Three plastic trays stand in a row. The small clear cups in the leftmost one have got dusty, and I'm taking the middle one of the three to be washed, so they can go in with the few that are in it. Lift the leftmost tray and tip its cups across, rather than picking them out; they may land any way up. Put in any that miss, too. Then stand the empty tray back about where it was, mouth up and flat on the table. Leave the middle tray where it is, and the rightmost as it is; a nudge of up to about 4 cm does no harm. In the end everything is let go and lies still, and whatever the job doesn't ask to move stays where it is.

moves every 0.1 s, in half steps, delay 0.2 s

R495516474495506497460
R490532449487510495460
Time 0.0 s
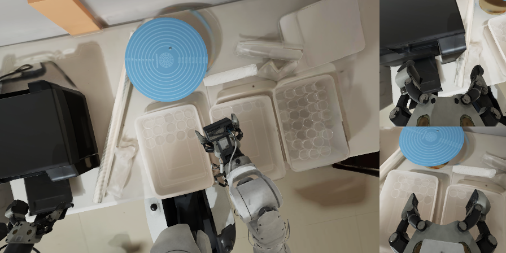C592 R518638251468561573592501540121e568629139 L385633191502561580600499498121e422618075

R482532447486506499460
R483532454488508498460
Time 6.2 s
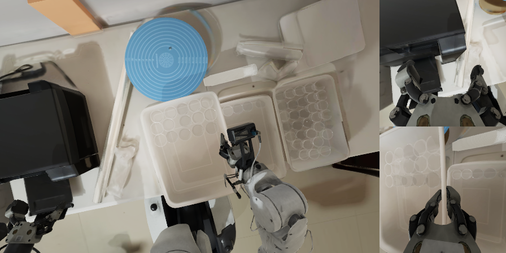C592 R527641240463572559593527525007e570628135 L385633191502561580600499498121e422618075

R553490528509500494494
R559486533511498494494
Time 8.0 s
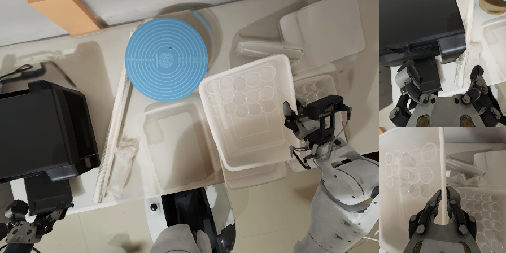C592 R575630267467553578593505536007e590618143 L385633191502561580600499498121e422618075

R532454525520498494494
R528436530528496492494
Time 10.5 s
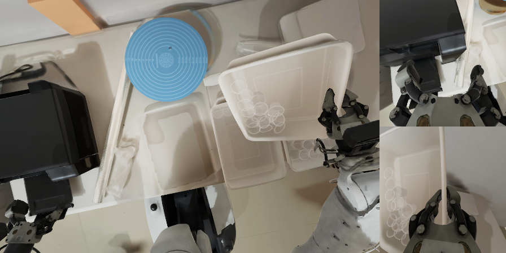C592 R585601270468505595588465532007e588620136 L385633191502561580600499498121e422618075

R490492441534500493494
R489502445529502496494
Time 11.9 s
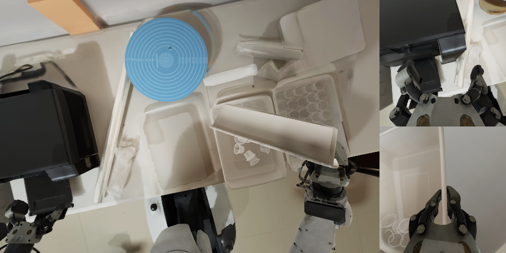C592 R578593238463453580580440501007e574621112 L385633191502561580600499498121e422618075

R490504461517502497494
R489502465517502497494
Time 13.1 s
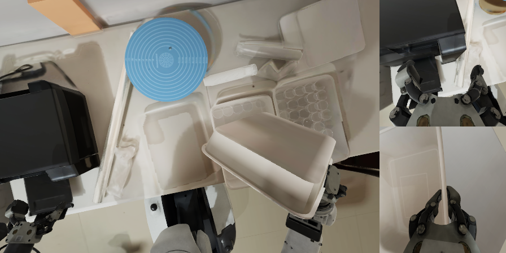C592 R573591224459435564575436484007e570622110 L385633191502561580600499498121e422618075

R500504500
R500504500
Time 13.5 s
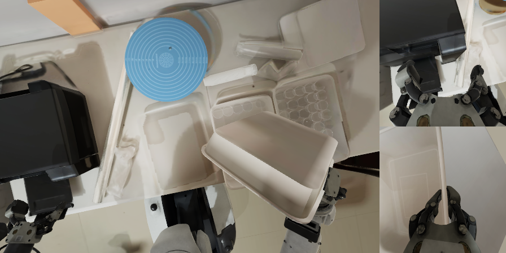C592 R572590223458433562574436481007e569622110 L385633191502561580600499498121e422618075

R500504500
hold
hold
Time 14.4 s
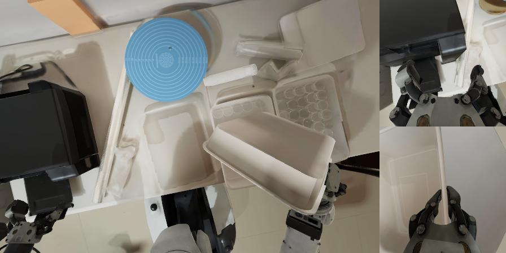C592 R574591227462437568577438485007e569622110 L385633191502561580600499498121e422618075

R509478563470498506494
R503478544481498502494
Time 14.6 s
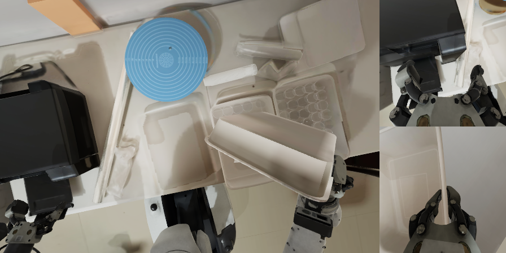C592 R575589230463440571578438489007e571622110 L385633191502561580600499498121e422618075

R501480543481498502494
R505490562470498508494
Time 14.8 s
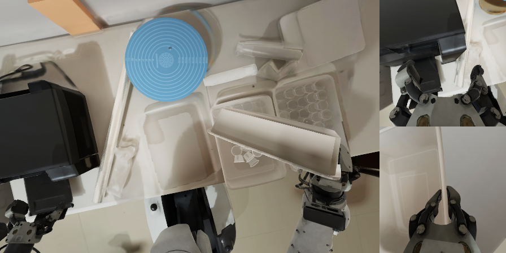C592 R577588238466449579580440497007e573622112 L385633191502561580600499498121e422618075

R502490566468496508494
R501494566468496506494
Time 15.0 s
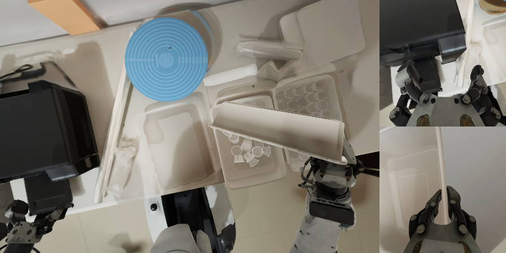C592 R578588243467456584582443502007e575622114 L385633191502561580600499498121e422618075

R497498561466498505494
R494496556466498507494
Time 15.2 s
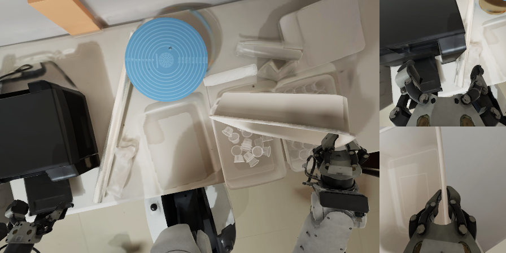C592 R579589250468467589584447510007e578622118 L385633191502561580600499498121e422618075

R484500546468498508494
R476502538468498506494
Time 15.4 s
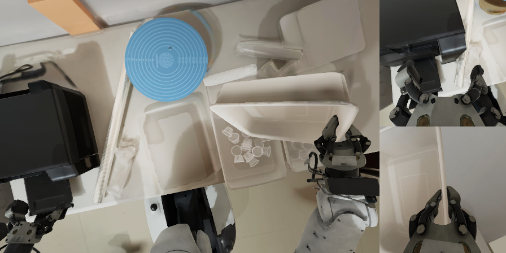C592 R579591256470478593586452517007e580622122 L385633191502561580600499498121e422618075

R462510525466496507494
R454512517466498507494
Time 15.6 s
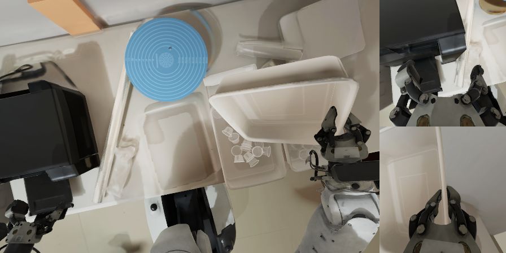C592 R578592261471490595588459523007e582622126 L385633191502561580600499498121e422618075

R447522507468500508494
R441528500468498508494
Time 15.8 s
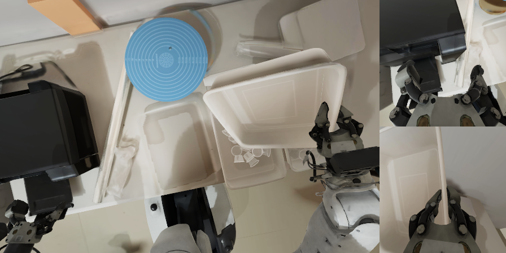C592 R575595263471502596590466528007e583622129 L385633191502561580600499498121e422618075

R442536494468498506494
R444538492470500506494
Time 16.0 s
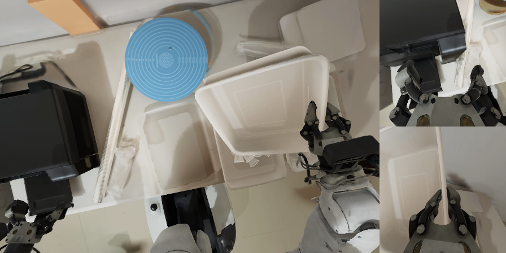C592 R569599263471513595591473531007e583622131 L385633191502561580600499498121e422618075

R458526493481500504494
R457524491483498505494
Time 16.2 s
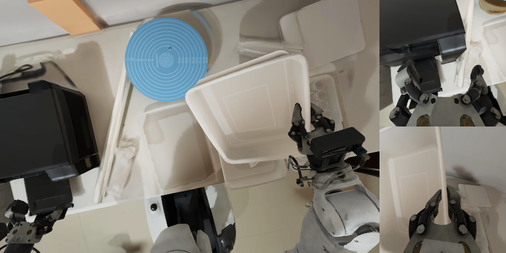C592 R564604262471524593592480534007e583622133 L385633191502561580600499498121e422618075

R454536486478500506494
R450536483478500506494
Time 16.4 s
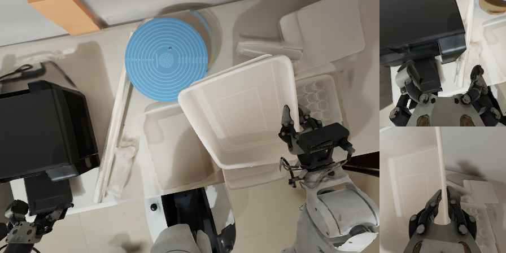C592 R561606262471529591592484535007e583623134 L385633191502561580600499498121e422618075

R451536480480500506494
R448538475480500506494
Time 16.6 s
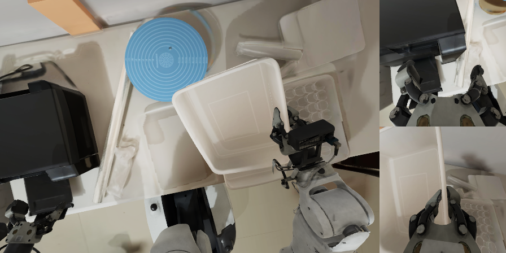C592 R556612260471538588593490535007e582623135 L385633191502561580600499498121e422618075

R445544472478500506494
R463526482487500505494
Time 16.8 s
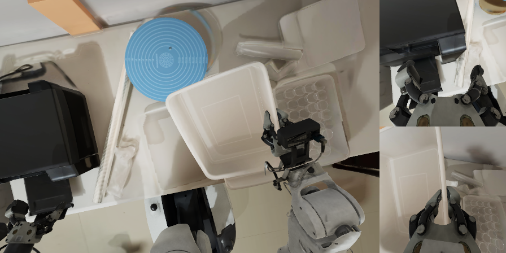C592 R551616258470544585594495535007e581624135 L385633191502561580600499498121e422618075

R463526482489500506494
R456536476484502507494
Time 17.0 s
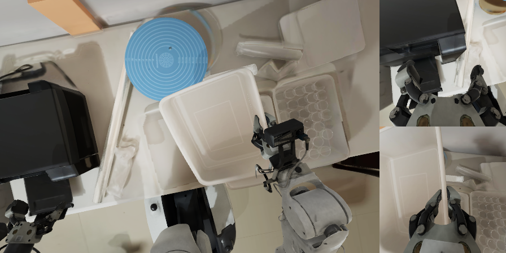C592 R546620255470549582594499535007e580624135 L385633191502561580600499498121e422618075

R445544470480502506494
R463526480489500504494
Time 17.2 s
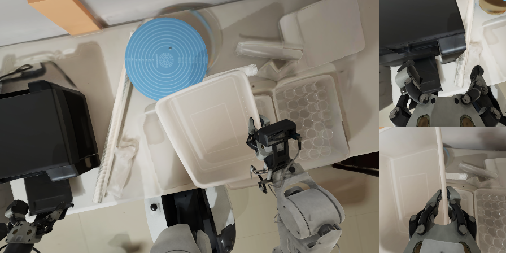C592 R543623253470552580594503534007e579625135 L385633191502561580600499498121e422618075

R461524480489500506494
R457536473484502507494
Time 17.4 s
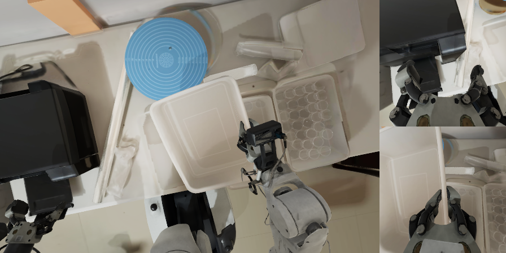C592 R538627250469557576594507533007e577626135 L385633191502561580600499498121e422618075

R445544468482500506494
R464528478489500504494
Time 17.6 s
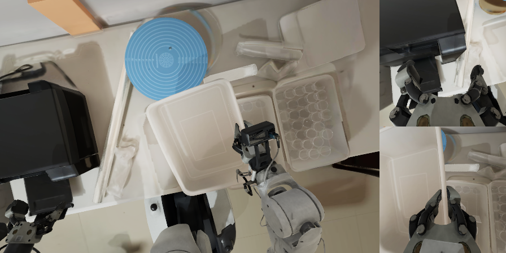C592 R535630248469560574594510531007e575626135 L385633191502561580600499498121e422618075

R462526478487500505494
R455532470482504506494
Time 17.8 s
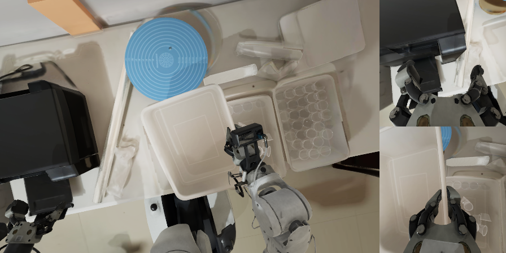C592 R530634245468563571594514531007e573627134 L385633191502561580600499498121e422618075

R442536463482502508494
R460522477489500506494e500500502
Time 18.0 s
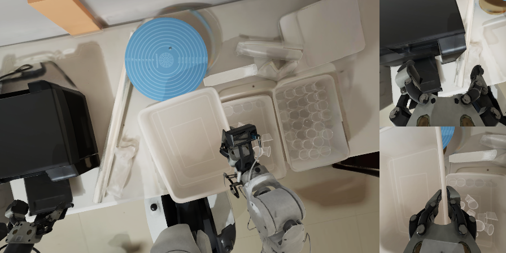C592 R526637243467566567594517528007e572628134 L385633191502561580600499498121e422618075

R462522476489500504494e505500505
R457528471485502503494
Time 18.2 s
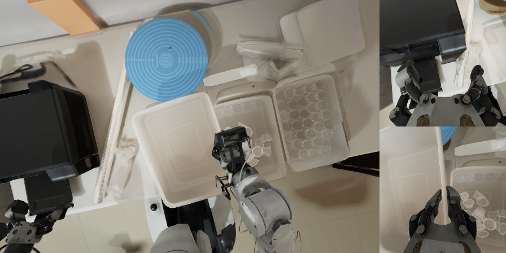C592 R521640240466569564594522526007e570628134 L385633191502561580600499498121e422618075

R447536462483502505494
R462522476489500504494
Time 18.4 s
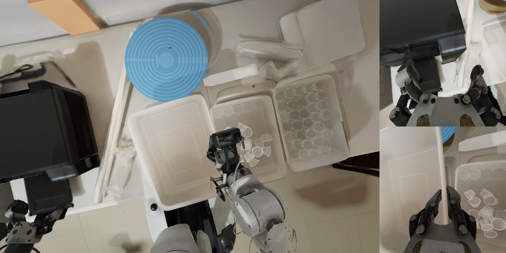C592 R517643237465571561594525524007e569628134 L385633191502561580600499498121e422618075

R480538488495498503494e510496492
R493560496498502502494e514494482
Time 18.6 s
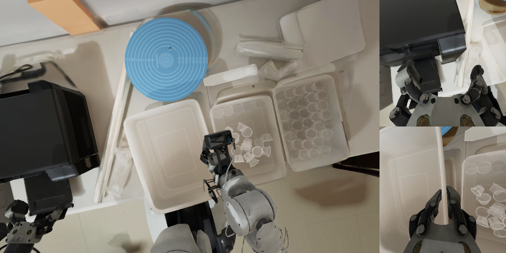C592 R512646234465574557594527522007e568629134 L385633191502561580600499498121e422618075

R497582487495500497494
R500554490
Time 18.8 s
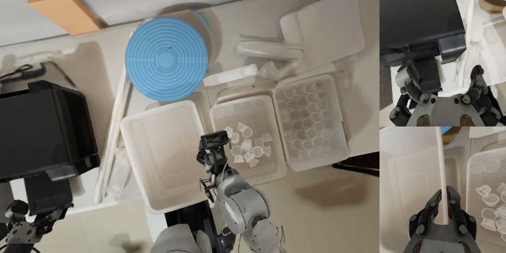C592 R510649234463573557593530522007e568629133 L385633191502561580600499498121e422618075

R501548494500498492494
R500548500503498486494
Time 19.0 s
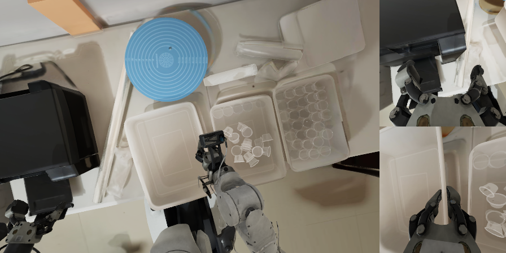C592 R510656233464575556593529521007e568628131 L385633191502561580600499498121e422618075

R499552494501498486494
R499540496502500488494
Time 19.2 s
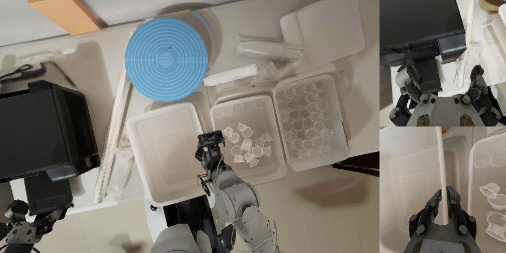C592 R510660233467575557594526521007e568628130 L385633191502561580600499498121e422618075

R500528498502500492494
R499524496501498494494
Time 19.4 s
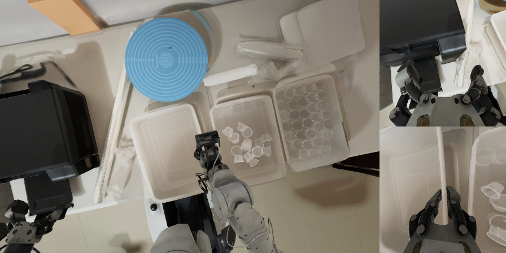C592 R510665233470576557595521522007e568628130 L385633191502561580600499498121e422618075

R500520498501500494494
R500520498501500494494
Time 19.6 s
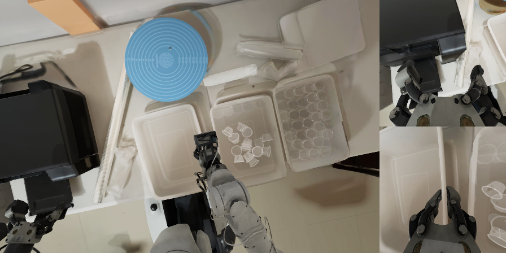C592 R510668232472577558596519522007e568628130 L385633191502561580600499498121e422618075

R501520496499498494494
R501520496499498494494
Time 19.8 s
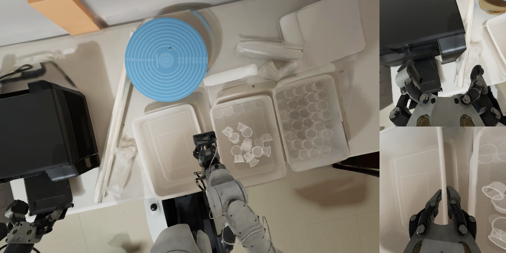C592 R510669233473576559596517522007e568628130 L385633191502561580600499498121e422618075

R501520496499500494494
R503522496499500494494
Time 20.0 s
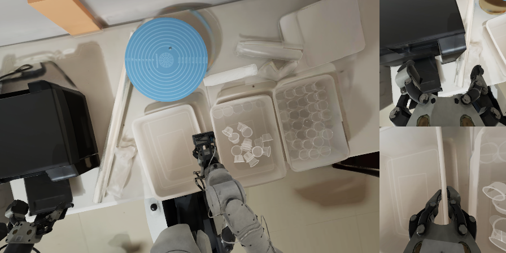C592 R510670233474577559596515522008e568628130 L385633191502561580600499498121e422618075

R501516496
R501512496
